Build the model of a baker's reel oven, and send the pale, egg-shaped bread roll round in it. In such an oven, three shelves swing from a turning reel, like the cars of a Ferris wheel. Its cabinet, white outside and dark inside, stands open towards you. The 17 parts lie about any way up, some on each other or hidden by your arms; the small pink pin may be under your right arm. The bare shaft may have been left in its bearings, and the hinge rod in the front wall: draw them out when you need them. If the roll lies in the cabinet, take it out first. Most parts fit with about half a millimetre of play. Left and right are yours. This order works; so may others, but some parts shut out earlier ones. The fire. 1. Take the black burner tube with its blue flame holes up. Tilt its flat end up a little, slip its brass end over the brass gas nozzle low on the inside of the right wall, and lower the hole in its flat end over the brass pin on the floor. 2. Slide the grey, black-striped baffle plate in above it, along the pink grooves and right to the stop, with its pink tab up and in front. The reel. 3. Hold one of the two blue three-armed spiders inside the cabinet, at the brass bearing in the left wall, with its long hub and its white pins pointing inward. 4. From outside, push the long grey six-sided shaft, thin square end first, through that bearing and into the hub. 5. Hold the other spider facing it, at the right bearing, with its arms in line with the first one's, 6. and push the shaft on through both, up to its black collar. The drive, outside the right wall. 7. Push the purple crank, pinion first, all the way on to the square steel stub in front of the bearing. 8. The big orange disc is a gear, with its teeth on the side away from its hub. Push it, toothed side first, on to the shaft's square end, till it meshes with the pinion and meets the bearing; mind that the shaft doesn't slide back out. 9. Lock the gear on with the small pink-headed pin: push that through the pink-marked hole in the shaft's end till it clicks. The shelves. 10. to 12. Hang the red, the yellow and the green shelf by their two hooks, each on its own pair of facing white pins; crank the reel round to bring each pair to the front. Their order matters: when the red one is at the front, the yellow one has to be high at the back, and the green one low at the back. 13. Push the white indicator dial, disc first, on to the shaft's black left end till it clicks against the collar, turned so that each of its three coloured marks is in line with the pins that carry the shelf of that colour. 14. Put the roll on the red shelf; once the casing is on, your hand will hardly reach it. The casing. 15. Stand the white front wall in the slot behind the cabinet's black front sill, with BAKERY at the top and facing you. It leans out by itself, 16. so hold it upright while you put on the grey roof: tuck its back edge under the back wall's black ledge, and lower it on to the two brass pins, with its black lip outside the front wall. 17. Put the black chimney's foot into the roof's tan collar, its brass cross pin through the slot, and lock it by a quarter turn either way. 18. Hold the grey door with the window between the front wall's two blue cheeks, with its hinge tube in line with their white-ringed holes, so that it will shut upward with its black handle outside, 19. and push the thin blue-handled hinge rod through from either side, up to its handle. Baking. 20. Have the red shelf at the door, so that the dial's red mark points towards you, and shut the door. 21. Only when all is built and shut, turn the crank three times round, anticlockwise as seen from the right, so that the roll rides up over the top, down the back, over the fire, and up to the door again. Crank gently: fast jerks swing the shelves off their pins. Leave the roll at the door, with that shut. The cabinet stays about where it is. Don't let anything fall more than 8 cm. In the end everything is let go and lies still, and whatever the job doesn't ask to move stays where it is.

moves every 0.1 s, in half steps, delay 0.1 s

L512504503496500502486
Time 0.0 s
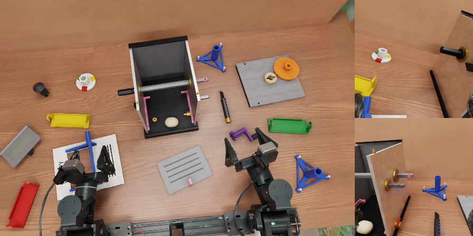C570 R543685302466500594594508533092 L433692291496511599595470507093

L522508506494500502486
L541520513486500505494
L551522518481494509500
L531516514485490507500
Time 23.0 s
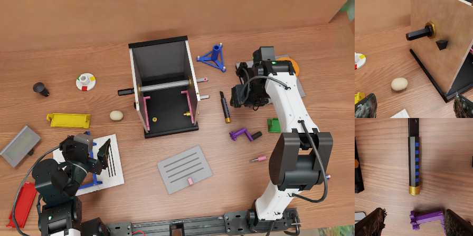C570 R549712336479598504597521514049 L440684297529537588595498470070

R493518520488494495500 L518414477528518504500
R493518518492494495500 L517428481524516504500
R491518513496494498500 L515436483520512503500
R491518511496494498500 L513442485518510505500
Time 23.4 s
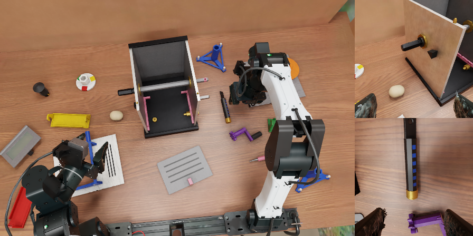C570 R549715338480598497597520514049 L441678294534531589594499465070

R491518511496494498500 L511442487518508505500
R491512511498494498500 L509446491518508505500
R491512507 L507452492518506505500
R492512505 L507456492516506505500
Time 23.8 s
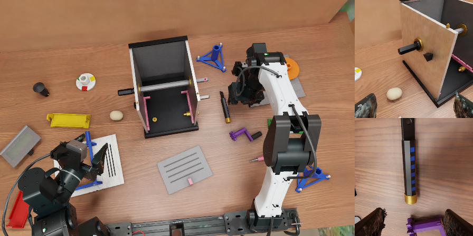C570 R549718338481598494597520514049 L441676293536529589593499463070

R490516505 L506458494516504507500
R490516503 L506460494514504507500
R492516499 L506460494514502507500
R494514498 L506460494514502507500
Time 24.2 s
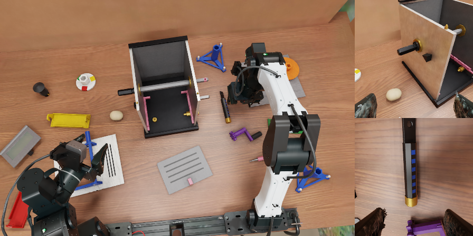C570 R548718339481598495597520514049 L441676293537529588592499462070

R494514498 L506458496514502505500
R494514498 L506460496514502505500
R494514498 L506460496514502505500
R494514498 L504460496514502505500
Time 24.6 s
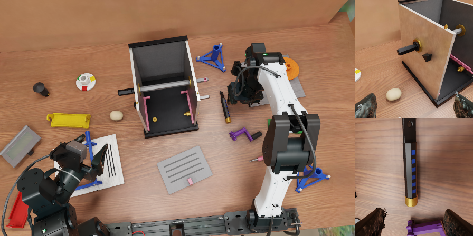C570 R548719339481598495597520514049 L441675293537529588592499462070

R494512498 L504460496514502505500
R496508498 L506460496514502505500
R498504498 L506460496514502505500
L506460496514502505500
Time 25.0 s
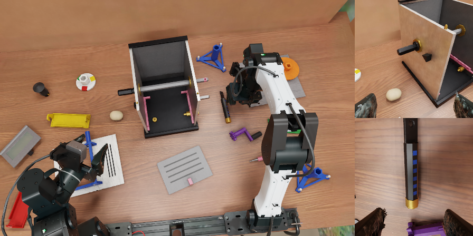C570 R547720339481598494597519515049 L441675293537529588592499462070

L506460496514502505500
L506460496514502505500
L504466498512502505500
L502478498508502503500
L502490500
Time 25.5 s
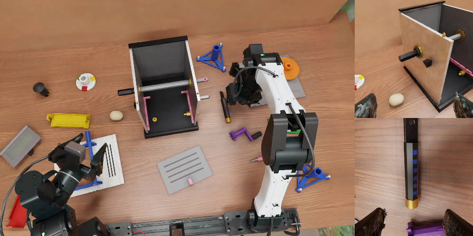C570 R547720339481598494597519516049 L442672292536526590592503462070

L502492498
L502492500
L504492498
L502494500
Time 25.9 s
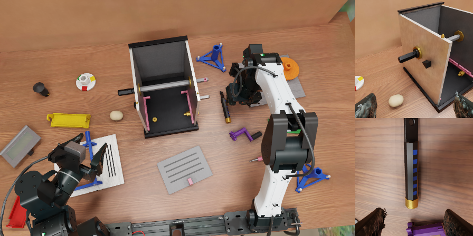C570 R547720339481598494597519516049 L442671292537525590592503461070

L502492500
L502494500
L502494500
L502494500
L502494500
R498504500 L502494500
R496510500 L502494500
R494524498500500498500 L502494500
R490534497 L502494498
R488544493498502496500 L502496498
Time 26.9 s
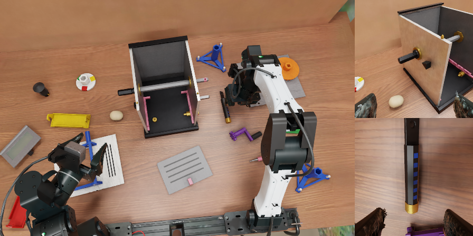C570 R546723339482598495597519517049 L442671292537525590592503461070

R488546493 L502496500
R492532493
R494528496498504496500
R496524500
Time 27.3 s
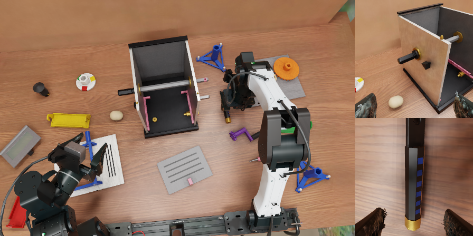C570 R544730338483598494597518518049 L442671292537524590592503461070

R496522498
R498522496
R498518498
R498516498
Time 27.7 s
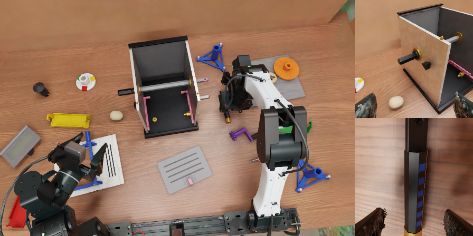C570 R544734338484599494597517519049 L442671292537524590592503461070

R498516498
R498516500
R498512500
R498508500
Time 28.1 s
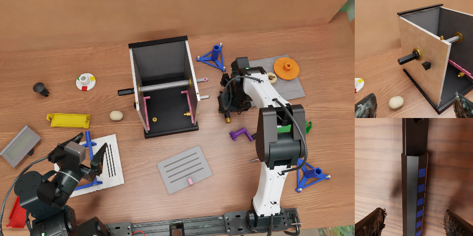C570 R543737338484599494597516519049 L442671292537524590592503461070

R500504500
R500502500
hold
hold
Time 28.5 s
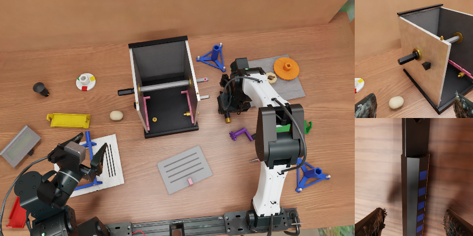C570 R543738338484599494597516519049 L442671292537524590592503461070

hold
R500502500500504500460
R500502500500504500460
R500500498500502500474
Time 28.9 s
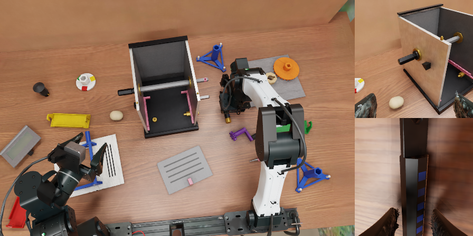C570 R543738338484599495597516517023 L442671292537524590592504461070

R500500498500500500483
R500500498500500500483
R500500498500500500483
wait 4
R500492498
R500486498
R500468498
R500452500
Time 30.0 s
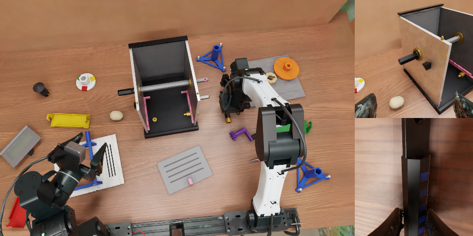C570 R543738338484599494597516516019 L442671292537524590592504461070

R502428494504498498490
R504408496510496499490
R509390481516492495490
R517384463521488491490
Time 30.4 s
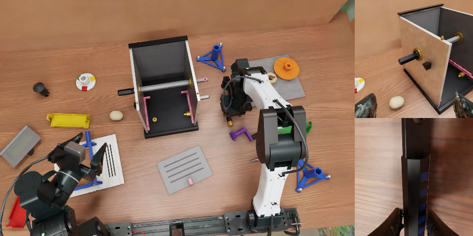C570 R544733333486598489598516516019 L442671292537524590592504461070

R522402441519484489490
R525426432515482487490
R525442428513482487490
R520454451511484489490
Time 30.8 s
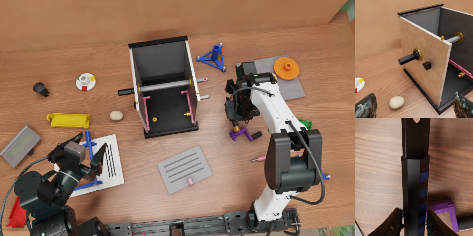C570 R547721323491599495597510522019 L442671292537524590592504461070

R520456449513484489490
R522462441513482487490
R525462428513480487490
R519462433517474485490
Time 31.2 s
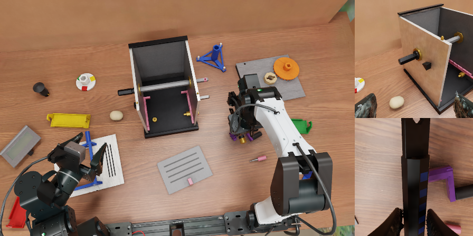C570 R550718311498600496596503529019 L442671292537524590592504461070

R511470437519470485490
R489478461521462485490
R473484486525456488490
R460486505527454490490
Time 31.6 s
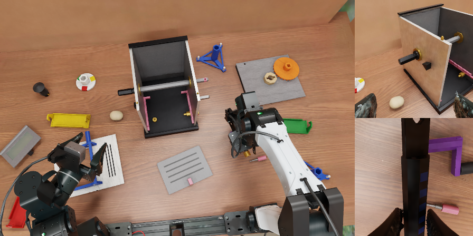C570 R549716301504600504590494543019 L442671292537524590592504461070

R453486509527454492490
R447484510527452494490
R443482508527452494490
R442482504527452494490
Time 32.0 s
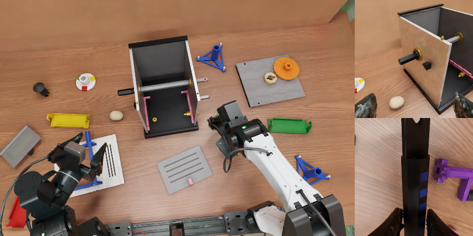C570 R540717301505598517576485564019 L442671292537524590592504461070

R442480502528454496490
R442478498528454496490
R440476496530454498490
R438476497530454498490
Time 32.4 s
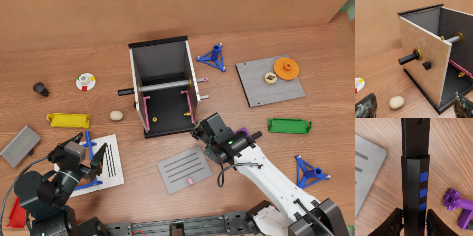C570 R529717301500595530557475579019 L442671292537524590592504461070

R438478499528454498490
R437480511528454498490
R438482522528454498490
R440486532528454496490
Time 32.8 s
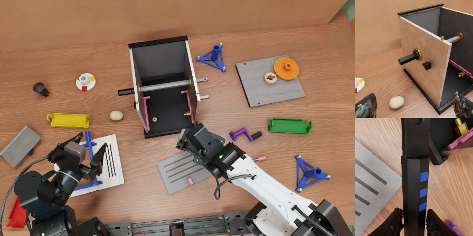C570 R516717301489590542537464586019 L442671292537524590592504461070

R441496536527452494490
R441502536527452490490
R441500534527450490490
R442500532525454488490
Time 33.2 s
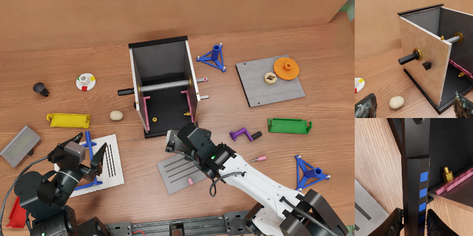C570 R505717308478582552517451585019 L442671292537524590592504461070

R446500532523456488490
R449504538515468489490
R450502547507476490490
R452496555500488494490
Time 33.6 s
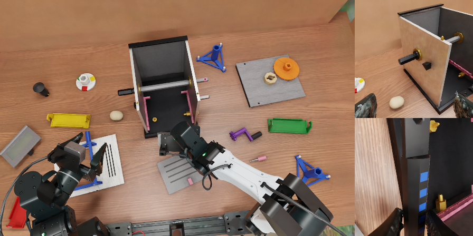C570 R499722312474580554498444583019 L442671292537524590592504461070

R455486561500496500490
R468482548
R479486543
R481486539502500504490
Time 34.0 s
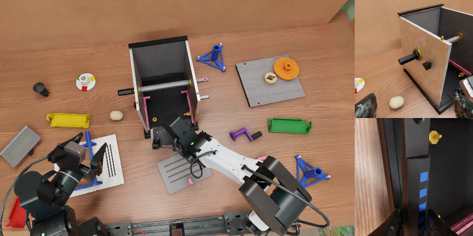C570 R494725317476583551494446584019 L442671292537524590592504461070

R479486541504500506490
R479478537506500506490
R479476535505500508490
R479476537507500509490
